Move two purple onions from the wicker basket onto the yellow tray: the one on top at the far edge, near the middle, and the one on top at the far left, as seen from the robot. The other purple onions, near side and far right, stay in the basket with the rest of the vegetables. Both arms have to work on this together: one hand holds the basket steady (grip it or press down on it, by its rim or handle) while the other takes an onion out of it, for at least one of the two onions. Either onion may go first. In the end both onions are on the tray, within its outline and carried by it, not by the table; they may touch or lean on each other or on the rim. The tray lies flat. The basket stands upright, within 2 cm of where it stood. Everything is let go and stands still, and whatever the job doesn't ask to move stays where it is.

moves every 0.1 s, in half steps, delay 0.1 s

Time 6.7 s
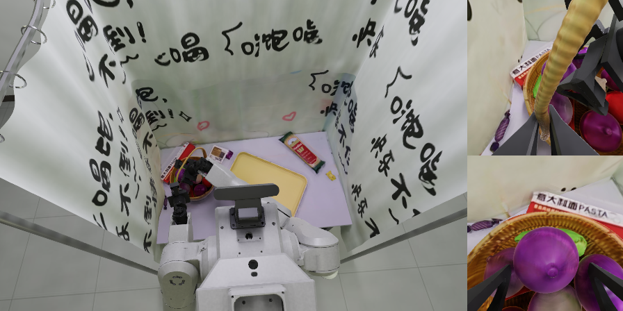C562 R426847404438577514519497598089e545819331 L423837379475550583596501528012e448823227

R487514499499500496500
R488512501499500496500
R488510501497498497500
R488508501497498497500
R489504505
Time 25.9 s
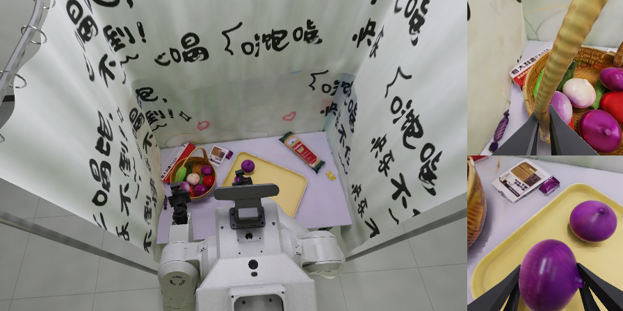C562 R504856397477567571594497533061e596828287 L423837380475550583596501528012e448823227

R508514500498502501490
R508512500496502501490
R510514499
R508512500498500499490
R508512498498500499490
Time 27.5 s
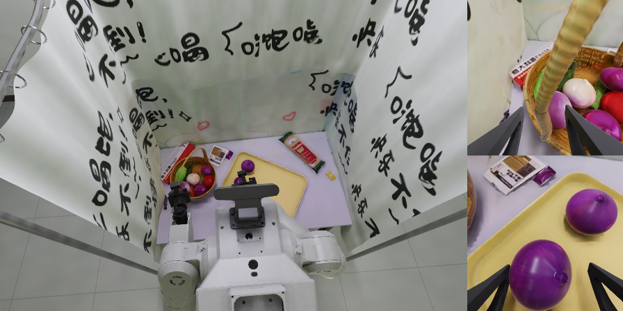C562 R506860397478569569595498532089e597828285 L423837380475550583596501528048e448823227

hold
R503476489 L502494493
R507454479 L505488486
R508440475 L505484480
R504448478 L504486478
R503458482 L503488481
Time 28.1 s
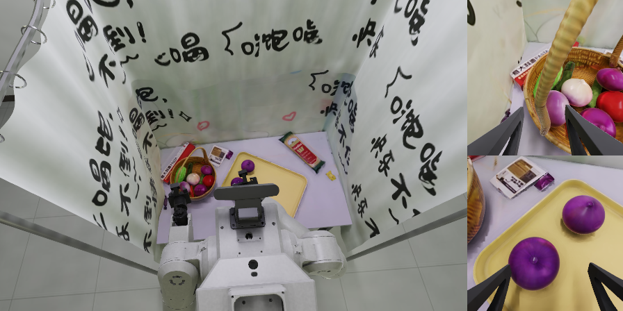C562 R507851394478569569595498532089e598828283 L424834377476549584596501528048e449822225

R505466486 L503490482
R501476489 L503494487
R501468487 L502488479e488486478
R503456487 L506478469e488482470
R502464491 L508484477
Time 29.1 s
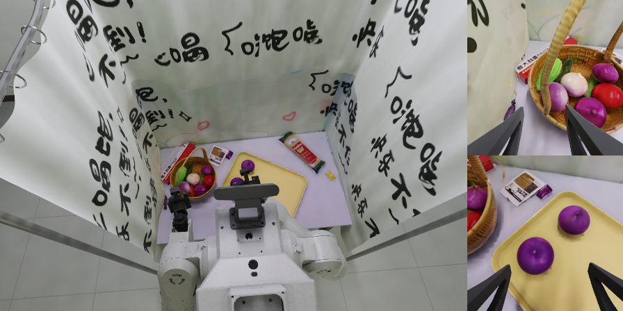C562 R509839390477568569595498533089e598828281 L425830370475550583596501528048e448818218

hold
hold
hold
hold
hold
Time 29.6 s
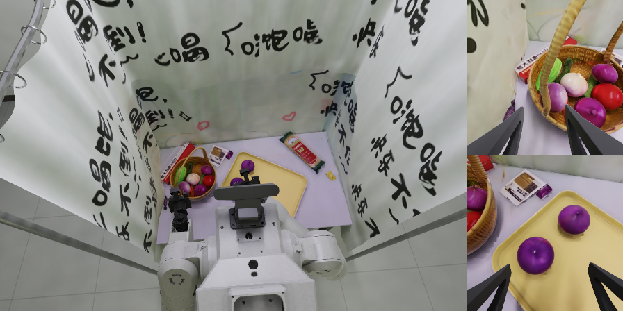C562 R509839390477569569595498532089e598828281 L426830370475550583596501528048e448818218

hold
hold
hold
hold
hold
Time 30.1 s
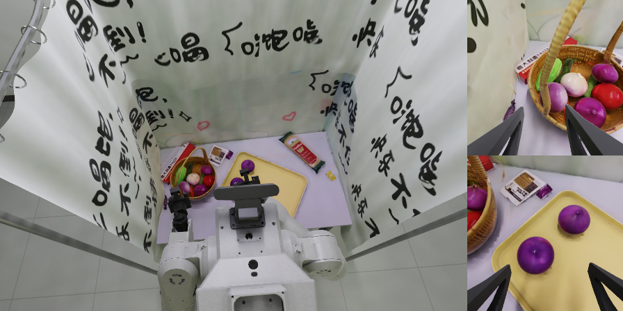C562 R509839390477569569595498532089e598828281 L425830370475550583596501528048e448818218

done
